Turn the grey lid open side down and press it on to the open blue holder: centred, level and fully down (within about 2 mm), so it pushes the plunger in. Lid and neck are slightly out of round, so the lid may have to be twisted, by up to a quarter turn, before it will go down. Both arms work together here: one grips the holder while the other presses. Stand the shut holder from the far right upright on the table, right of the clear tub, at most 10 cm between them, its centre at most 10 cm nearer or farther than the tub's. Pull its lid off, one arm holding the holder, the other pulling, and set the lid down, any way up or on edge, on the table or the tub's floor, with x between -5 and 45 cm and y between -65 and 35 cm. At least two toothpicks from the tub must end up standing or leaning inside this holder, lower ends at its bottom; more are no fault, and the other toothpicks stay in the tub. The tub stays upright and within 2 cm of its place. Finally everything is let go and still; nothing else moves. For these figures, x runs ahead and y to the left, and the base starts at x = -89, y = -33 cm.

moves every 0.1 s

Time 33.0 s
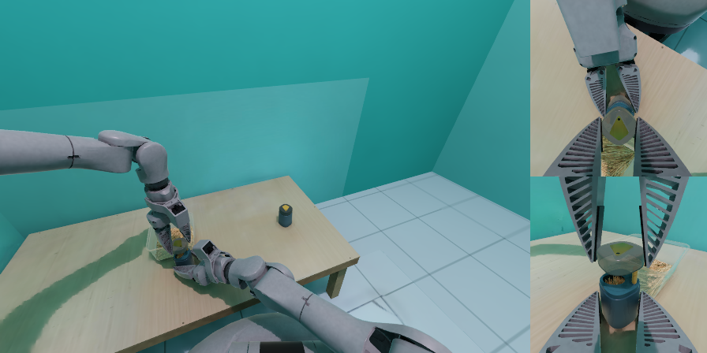C532 R425663372422545543549502587064e544601269 L427643371498600500437498422055e399513303 E500533

R500501500500500500492
R500501500500500500492
R500500500500500500495
R500500500500500500495
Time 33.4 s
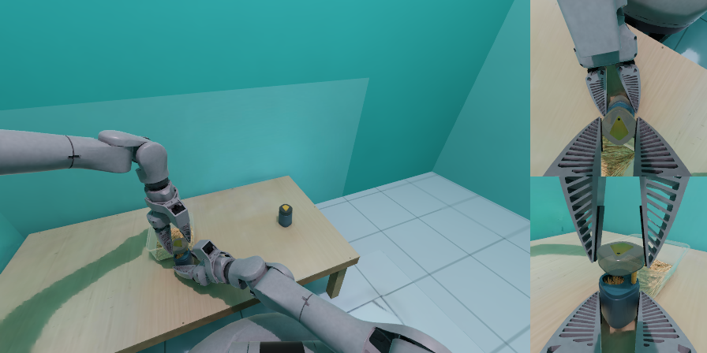C532 R425663372422545543549502587062e544601269 L427643371498600500437498422055e399513303 E500533

R500501500500500500506
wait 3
L500503499
L501507499
L500511498
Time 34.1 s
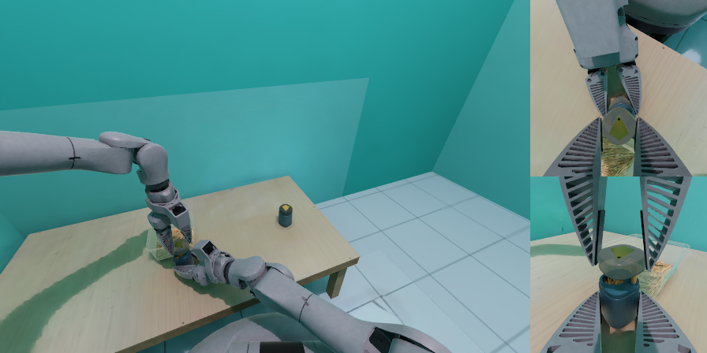C532 R425663372422545543549502587062e544601269 L428645371499600500437499422055e399514303 E500533

L499512498
L498511498e506498505
L498508499e506496505
L501501503
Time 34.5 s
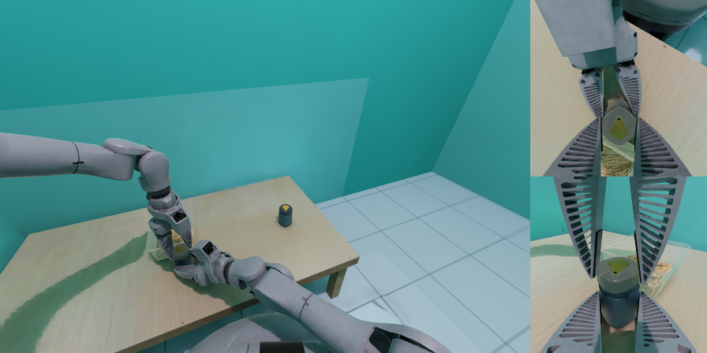C532 R424663372422545543549502587062e544601269 L427649370498600499437498422055e401514305 E500533

L501503501
L500504500
L500505500
L501505500
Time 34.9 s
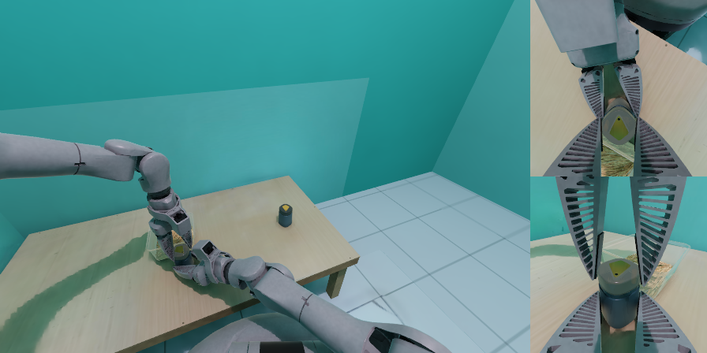C532 R424663372422545543549502587062e544601269 L427650370498600499437498422055e401514305 E500533

L501505500
L501505500e506498504
L502504500e505497504
hold
